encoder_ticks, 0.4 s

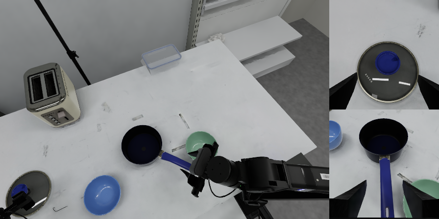R joints 58 52 52 -46 19 15, 192 -110 153, 59 41 -69, 56 -83 -1, 59. L joints 32 78 56 -26 13 14, 339 458 114, 66 14 -74, 20 -98 0, 84. Camera 118 16 763, 42 -21 -88, -45 -90 0
2712,2635,2645,1528,2265,2223,59,2418,2936,2683,1750,2198,2211,84

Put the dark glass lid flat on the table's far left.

2712,2632,2646,1532,2279,2222,60,2432,2901,2674,1687,2205,2230,84
